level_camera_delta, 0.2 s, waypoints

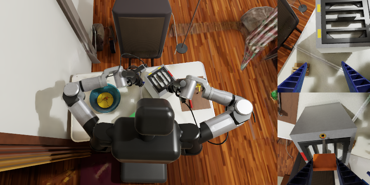R 210 1081 401, -13 94 31, -88 3 -47, 44. L 10 1097 466, 48 81 34, 56 2 -83, 72. Camera 1403, -1 95 31, 100 1 0

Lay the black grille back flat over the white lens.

R501498501500500500456 L500500500500500500499
